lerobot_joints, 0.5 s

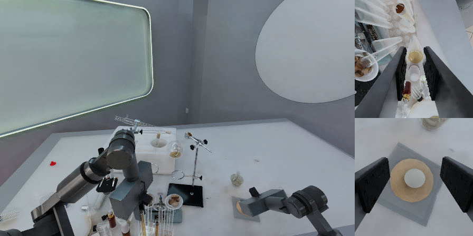R joints 132 -66 -116 -93 26 81 4, 610 -326 83, 67 7 -74, 30 -94 18, 55. L joints -135 -97 144 -105 -45 126 30, 439 141 202, -2 -6 -100, -95 32 -1, 18. Torso joints 245. Base. Camera 49 4 779, 90 2 -44, 3 -100 1
{"right_j1.pos": 131.5, "right_j2.pos": -65.6, "right_j3.pos": -115.7, "right_j4.pos": -93.2, "right_j5.pos": 25.7, "right_j6.pos": 80.5, "right_j7.pos": 4.0, "right_grip.pos": 58, "left_j1.pos": -134.5, "left_j2.pos": -96.5, "left_j3.pos": 144.5, "left_j4.pos": -105.0, "left_j5.pos": -45.0, "left_j6.pos": 126.4, "left_j7.pos": 29.5, "left_grip.pos": 19, "t1.pos": 245.2, "forward.pos": 0.0, "left.pos": 0.0, "turn_left.pos": 0.0}

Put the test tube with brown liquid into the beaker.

{"right_j1.pos": 131.5, "right_j2.pos": -65.6, "right_j3.pos": -115.7, "right_j4.pos": -93.2, "right_j5.pos": 25.7, "right_j6.pos": 80.5, "right_j7.pos": 4.0, "right_grip.pos": 57, "left_j1.pos": -137.6, "left_j2.pos": -96.4, "left_j3.pos": 144.4, "left_j4.pos": -106.4, "left_j5.pos": -49.8, "left_j6.pos": 127.5, "left_j7.pos": 25.7, "left_grip.pos": 15, "t1.pos": 245.3, "forward.pos": 0.0, "left.pos": 0.0, "turn_left.pos": 0.0}
